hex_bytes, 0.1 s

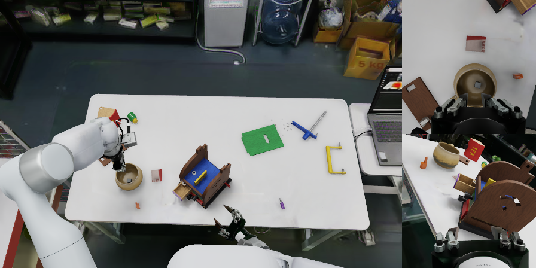R 47 1253 321, -49 51 70, 55 -44 71, 61. L -319 1211 484, 0 100 0, 19 0 -98, 26. Camera 1338, -2 89 46, 100 2 0

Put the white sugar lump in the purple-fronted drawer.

8008008008008008004EE8058088527DB7F7896B97
